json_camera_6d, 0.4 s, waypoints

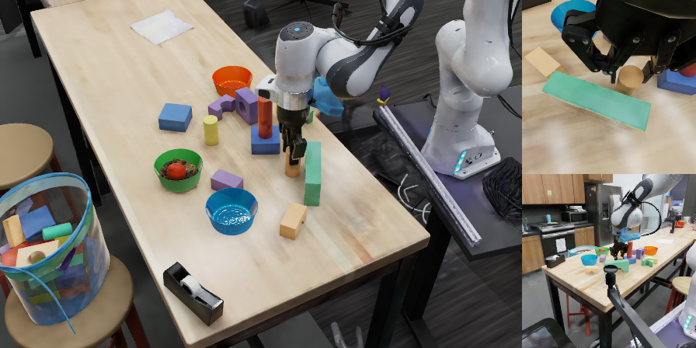R 74 -47 1398, 0 73 68, -28 -66 70, 49. Camera 986, 0 -73 -69
{"arm": {"position": [0.074, -0.047, 1.398], "rotation": [-0.960, 0.191, -0.205, -0.280, -0.656, 0.701], "gripper": 0.049}}

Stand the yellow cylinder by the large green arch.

{"arm": {"position": [0.047, -0.074, 1.369], "rotation": [-0.960, 0.193, -0.203, -0.280, -0.662, 0.695], "gripper": 0.063}}
